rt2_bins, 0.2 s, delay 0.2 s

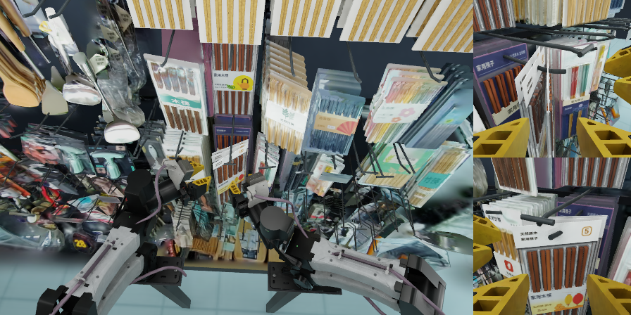R 203 -37 1005, 88 46 -8, 46 -89 0, 44. L 226 72 999, 58 -81 -10, -81 -58 1, 36. Camera -170 -27 1713, 54 1 -84, 5 -100 2

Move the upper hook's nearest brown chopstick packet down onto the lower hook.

0 128 128 128 127 128 128 134 125 132 130 128 127 128 132
